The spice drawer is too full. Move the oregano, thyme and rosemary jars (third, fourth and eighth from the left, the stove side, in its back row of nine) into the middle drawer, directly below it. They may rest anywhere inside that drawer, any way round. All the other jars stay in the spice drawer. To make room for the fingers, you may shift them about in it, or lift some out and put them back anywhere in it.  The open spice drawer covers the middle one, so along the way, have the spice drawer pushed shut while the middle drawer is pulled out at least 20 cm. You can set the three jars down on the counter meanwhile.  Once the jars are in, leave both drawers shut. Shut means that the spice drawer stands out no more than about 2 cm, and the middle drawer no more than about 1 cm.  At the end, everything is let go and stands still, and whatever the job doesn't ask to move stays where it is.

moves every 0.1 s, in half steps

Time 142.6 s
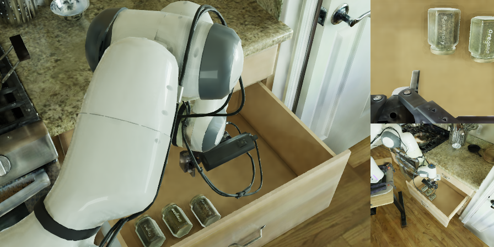C548 R516761442500600501414501449080e495605378

R505408405
R512436395
R518452387
R514462409
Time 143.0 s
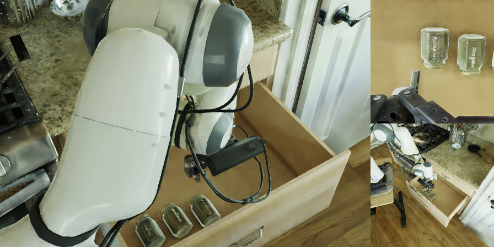C548 R519753430500600499414499449080e497594373

R517466410
R517470412
R521474403
R515476419
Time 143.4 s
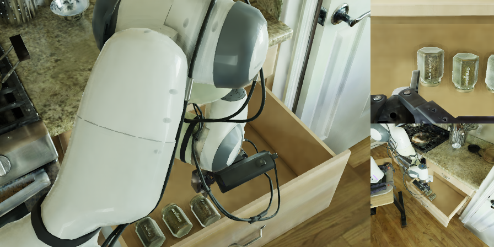C548 R523752418500600499413499450080e501590369

R516476417
R518474416
R522474409
R516474423
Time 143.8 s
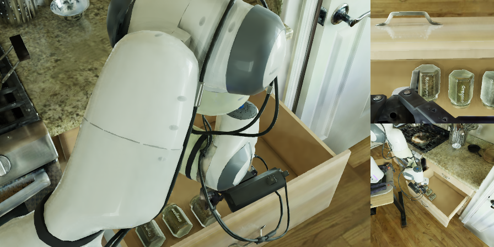C548 R528753406499600499413499450080e506588366

R516488425
R516502425
R516512425
R509538443
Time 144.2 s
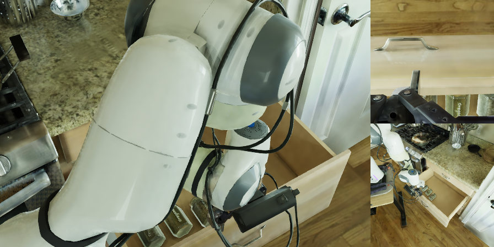C548 R532754395499600498413499450080e511589363

R501554466
R492562486
R492554500
R494548510
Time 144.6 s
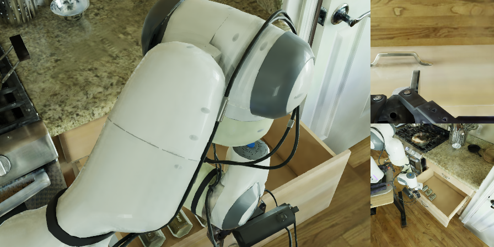C548 R531763391499600498413498450080e514595365

R499540513
R500532515
R499526513
R499522511
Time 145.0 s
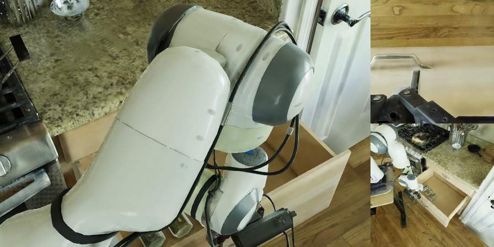C548 R531768392499600498413498450080e516600367

R499520511
R499518511
R498518509
R498514509
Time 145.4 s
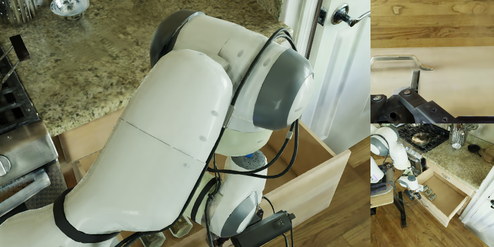C548 R531771392499600499413498450080e516603367

R498508507
R498502507
R500498506
R500496506
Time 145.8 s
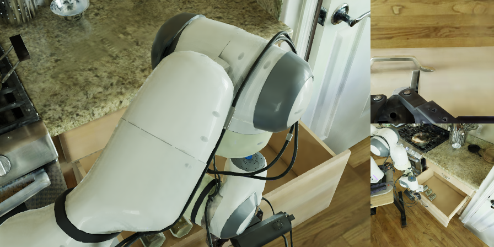C548 R531772393499600499413498450080e517605368

R500496506
R498496507
R497496505
R497498503
R496498501
hold
R498498501
R499496502
R499496502
R499496502
R499496502
R499496502
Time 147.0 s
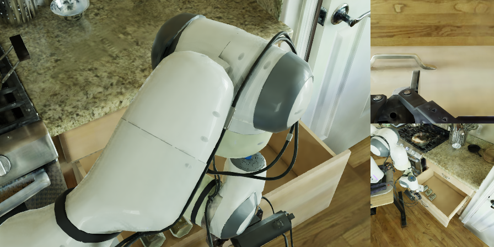C548 R531772393499600500414499449080e517605368

hold
R498498499
R497498497
R496498495
R496498495
R498498494
R494498502
R490498509
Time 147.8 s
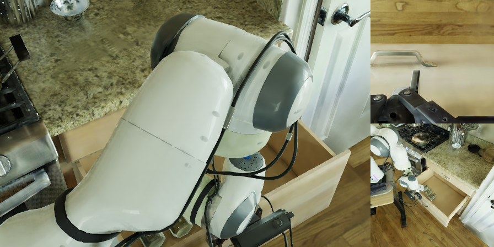C548 R531772394500600500414500448080e516605368

R486498516
R483498521
R484498525
R487498527
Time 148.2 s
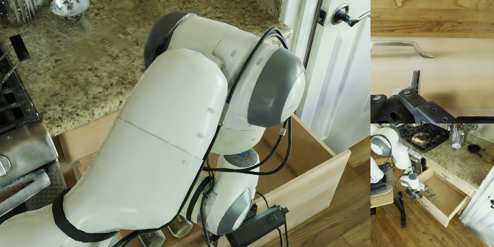C548 R528772397500600501415500448080e514605370

R487500528
R486500531501504502500
R475500546503504503500
R466500563506502507500
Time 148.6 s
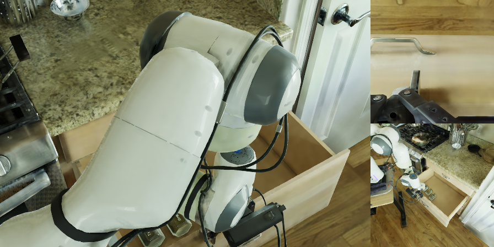C548 R527772399500600502414501448080e513605370

R453502586511502509500
R442502605515502510500
R449502593513502511500
R446502598516502512500
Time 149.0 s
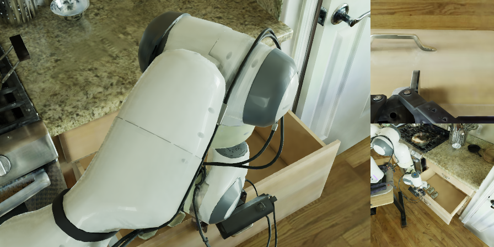C548 R521772408497600506415501448080e513607371

R444502599516502512500
R452504590516504512500
R451504593516504512500
R448504596518504512500
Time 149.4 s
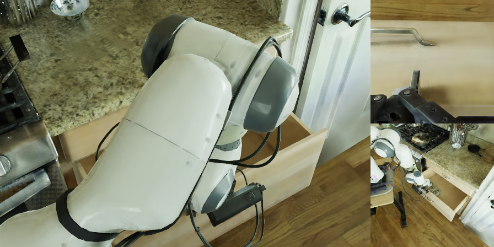C548 R515772420493599513415501448080e514609371

R452506590516504512500
R450506595518504512500
R447506600518504514500
R452506594518504512500
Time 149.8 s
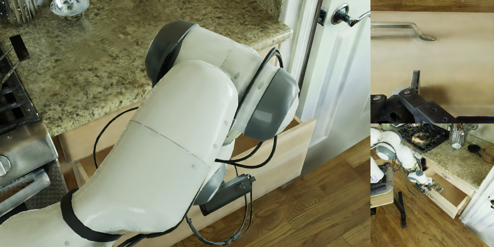C548 R508772431488597520414500448080e514613372

R448508597518502512500
R447508602520502511500
R452508594518502512500
R450508597518502512500
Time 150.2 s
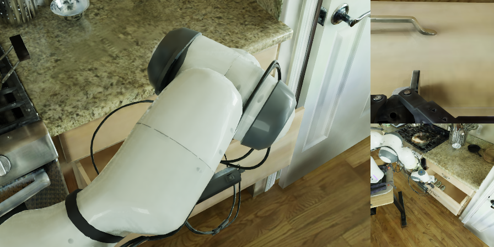C548 R501772442484595527414500448080e515618373

R449508599520502513500
R453508592518502512500
R452508594518502512500
R451508599518502512500
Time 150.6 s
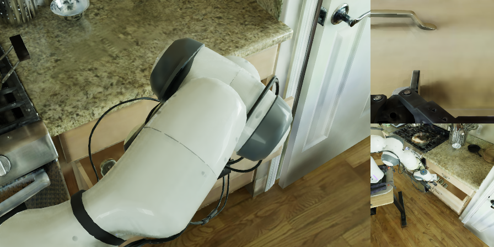C548 R494773453480592534414500448080e515625374

R455508591518502512500
R454508596520502511500
R453508594518502512500
R461508584517502510500
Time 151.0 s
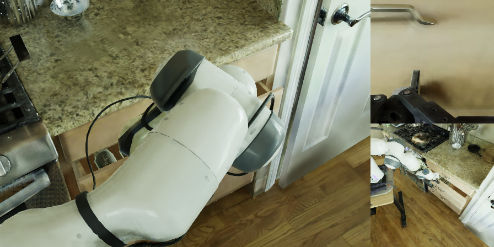C548 R487773464476588541414500448080e514632375

R467508574513502509500
R473508566510502506500
R484508548507500504500
R487508543
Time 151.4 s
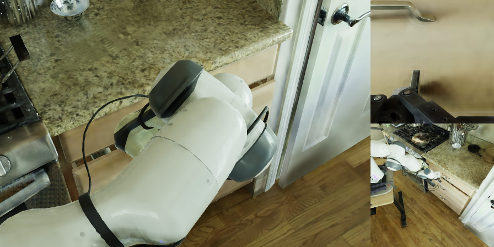C548 R483773472473585545414500449080e512637375

R488506539
R489506536
R490504532
R490504532
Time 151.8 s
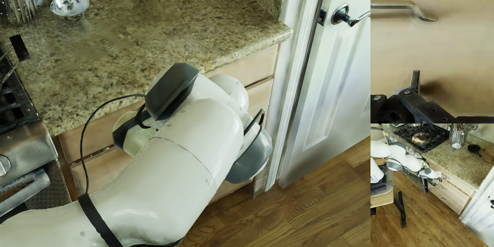C548 R482774475473585546414501449080e511639376

R490504532
R490504532
R490504532
R490504530
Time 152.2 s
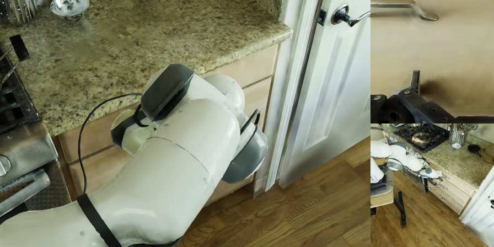C548 R480774477473584546415501448080e510640376

R492504525
R492502523
R492502523
R492500523
R492500523
R492500523
R492500523
R492500523
R492500523
R492500523
R492500523
R492500523
R492500523
R502486506496502499508
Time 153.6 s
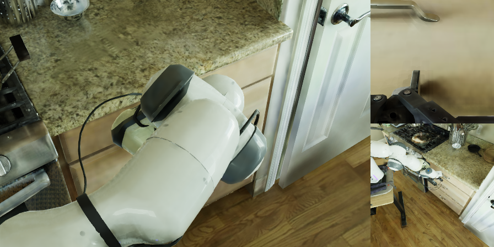C548 R481774477473585546414501448080e509640376

R514474490494502500508
R532452464491502496507
R548434435486502496500
R562422410484504494500
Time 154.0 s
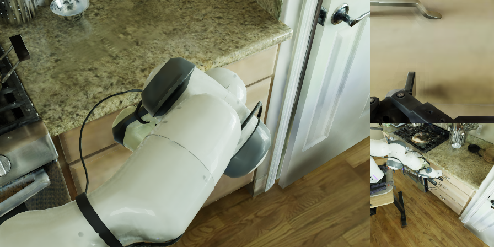C548 R483770475474585545415502448088e511635376

R571414391481504493500
R567418390482504495500
R558426395484504494500
R540446418486504496500
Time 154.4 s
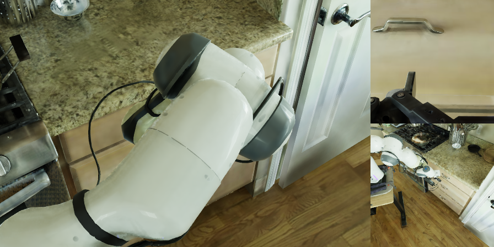C548 R491760465476588541415501448088e516621373

R523464440489504497500
R512478459491504498500
R507486473493504498500
R509488479494504500500
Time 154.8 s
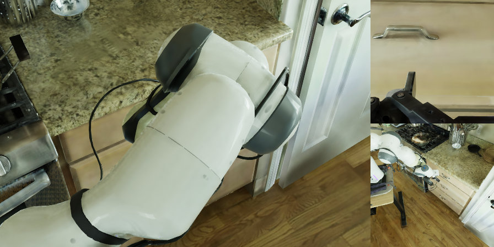C548 R492758461476589539415500448088e517616371

R512490482496504499500
R512488484496504499500
R512488484496504499500
R512488484496504499500
R512488484496504499500
R512488484496504499500
R513488486
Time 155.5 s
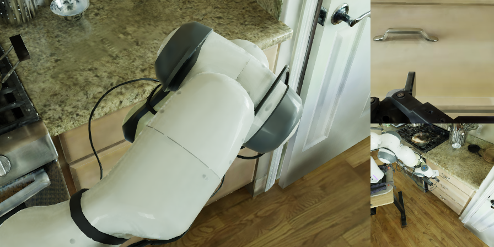C548 R493758460477589539414500449088e517615371

R507492490
R505496495
R501500496
hold
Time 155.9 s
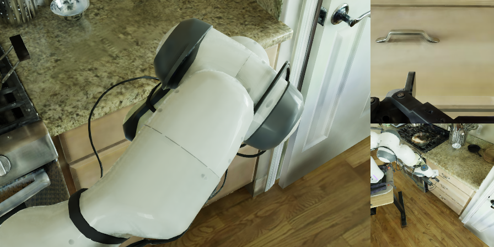C548 R494757459477590538414500449088e517614371

hold
hold
hold
hold
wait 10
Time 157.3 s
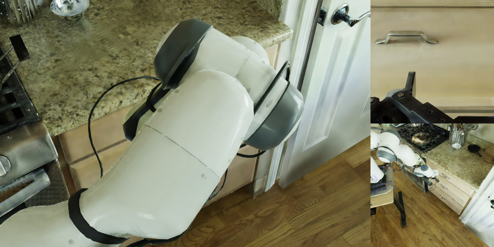C548 R494757459477590538414500449088e517614371

done
